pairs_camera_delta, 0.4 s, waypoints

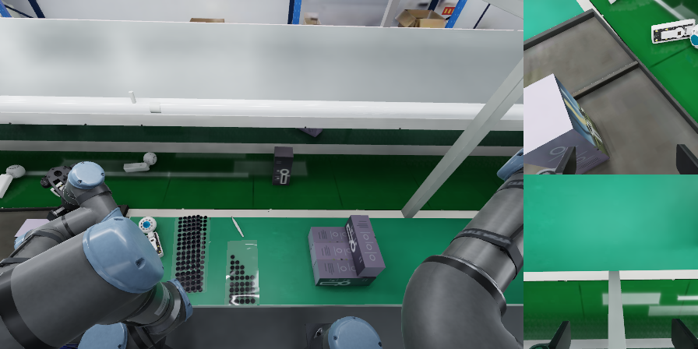R 665 99 667, -3 29 96, -100 -1 -3, 88. L -654 121 851, -65 39 66, 42 -54 73, 87. Camera 932, 2 -67 -75

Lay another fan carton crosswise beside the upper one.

R: position x=+0 y=+0 z=+0 | L: position x=-15 y=+82 z=-6 rotation rx=+13.9 ry=-26.3 rz=-9.1 grip=+1
